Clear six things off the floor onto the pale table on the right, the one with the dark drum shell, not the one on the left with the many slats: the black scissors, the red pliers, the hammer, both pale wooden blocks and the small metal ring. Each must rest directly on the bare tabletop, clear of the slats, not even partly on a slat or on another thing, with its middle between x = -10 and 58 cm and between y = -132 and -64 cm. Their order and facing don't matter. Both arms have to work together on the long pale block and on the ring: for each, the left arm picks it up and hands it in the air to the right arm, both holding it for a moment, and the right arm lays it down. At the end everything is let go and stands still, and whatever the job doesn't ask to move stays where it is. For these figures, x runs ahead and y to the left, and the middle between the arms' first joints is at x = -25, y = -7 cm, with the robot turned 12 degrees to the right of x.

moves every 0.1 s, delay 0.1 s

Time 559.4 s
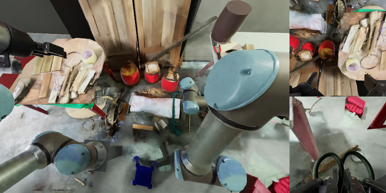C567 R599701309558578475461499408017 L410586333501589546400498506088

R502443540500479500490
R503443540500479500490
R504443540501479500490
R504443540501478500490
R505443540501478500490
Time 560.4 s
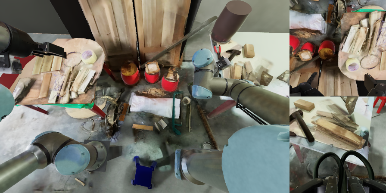C567 R604654341561578514524499403017 L410586333501589546400498506088

R501491506501497500490
hold
hold
hold
hold
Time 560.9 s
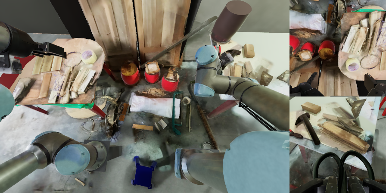C567 R604651344560578517528500404017 L410586333501589546400498506088

R502499504
R508499514499498501490
R518501530498497503490
R530502546497495504490
R542504559496493505490
R555506568496491506490
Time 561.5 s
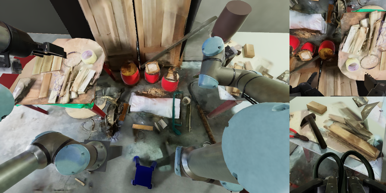C567 R610651353558580518531499405017 L410586333501589546400498506088

R569508574497490507490
R584511576498488507490
R598514575499487506490
R611517570500485505490
R620520560502485503490
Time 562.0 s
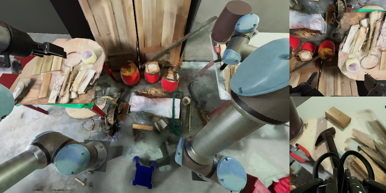C567 R648655389545586524549499413017 L410586333501589546400498506088

R628522549503484501490
R631524536504484499490
R631524523504484498490
R626525509504485497490
R618524498504487495490
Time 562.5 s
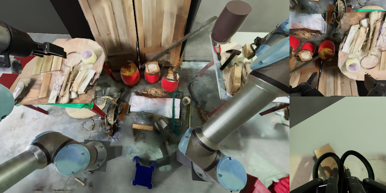C567 R706665408537584539569503428017 L410586333501589546400498506088

R605523490504488494490
R590520484504490494490
R573516483503491495490
R554513484502494496490
R532508490502496497490
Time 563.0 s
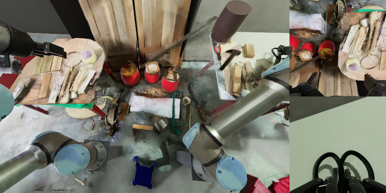C567 R749674402536579550581500441017 L410586333501589546400498506088

R514504495
R504501499
hold
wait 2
R500506499
R500512500
